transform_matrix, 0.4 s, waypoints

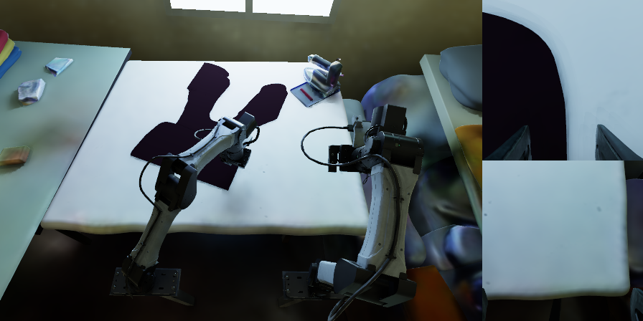R 275 -320 299, 45 0 -89, -3 -100 -1, 98. L 418 -6 39, 8 -3 -100, -34 -94 0, 46. Camera -107 -39 917, 52 2 -85, 2 -100 0
right matrix: 0.894 -0.032 0.448 0.275 -0.034 -0.999 -0.003 -0.320 0.448 -0.012 -0.894 0.299; gripper: 0.098
left matrix: 0.938 -0.336 0.082 0.418 -0.335 -0.942 -0.031 -0.006 0.087 0.002 -0.996 0.039; gripper: 0.046

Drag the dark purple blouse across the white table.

left matrix: 0.940 -0.331 0.087 0.416 -0.330 -0.944 -0.025 -0.006 0.090 -0.005 -0.996 0.019; gripper: 0.045
